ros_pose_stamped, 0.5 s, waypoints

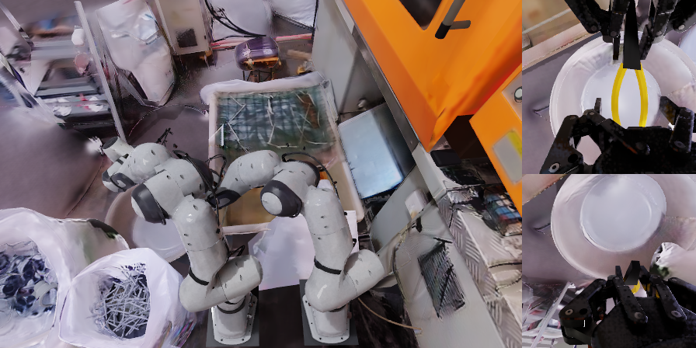R 432 466 425, 18 47 -87, -94 35 0, 31. L 454 536 414, -9 -24 -97, -94 34 0, 85. Camera -187 46 1520, 55 1 -83, -1 -100 -3
right_pose: {position: {x: 0.4319, y: 0.4658, z: 0.4252}, orientation: {x: -0.549, y: 0.794, z: 0.148, w: 0.213}}
right_gripper: {position: 0.0312}
left_pose: {position: {x: 0.4544, y: 0.5360, z: 0.4138}, orientation: {x: 0.569, y: -0.812, z: 0.076, w: 0.106}}
left_gripper: {position: 0.0853}

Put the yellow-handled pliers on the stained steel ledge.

right_pose: {position: {x: 0.4316, y: 0.4659, z: 0.4255}, orientation: {x: -0.549, y: 0.794, z: 0.148, w: 0.212}}
right_gripper: {position: 0.0000}
left_pose: {position: {x: 0.4755, y: 0.5924, z: 0.4597}, orientation: {x: 0.569, y: -0.812, z: 0.076, w: 0.105}}
left_gripper: {position: 0.0854}
